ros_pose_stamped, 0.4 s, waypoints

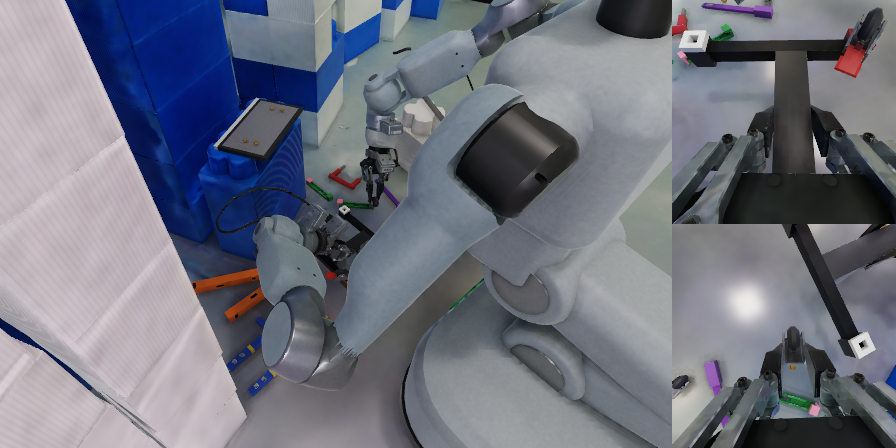R 429 -90 139, -25 28 -93, 41 90 15, 22. L 365 67 104, 0 -71 -71, -100 0 -1, 34. Camera -143 566 1000, 50 -44 -75, -66 -75 0
right_pose: {position: {x: 0.4292, y: -0.0901, z: 0.1390}, orientation: {x: -0.197, y: -0.962, z: -0.112, w: 0.154}}
right_gripper: {position: 0.0217}
left_pose: {position: {x: 0.3650, y: 0.0668, z: 0.1045}, orientation: {x: 0.651, y: -0.655, z: 0.272, w: 0.270}}
left_gripper: {position: 0.0339}

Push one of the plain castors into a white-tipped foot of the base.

right_pose: {position: {x: 0.4474, y: -0.0144, z: 0.1806}, orientation: {x: -0.359, y: -0.881, z: -0.207, w: 0.229}}
right_gripper: {position: 0.0000}
left_pose: {position: {x: 0.3651, y: 0.0667, z: 0.1046}, orientation: {x: 0.651, y: -0.655, z: 0.272, w: 0.270}}
left_gripper: {position: 0.0000}
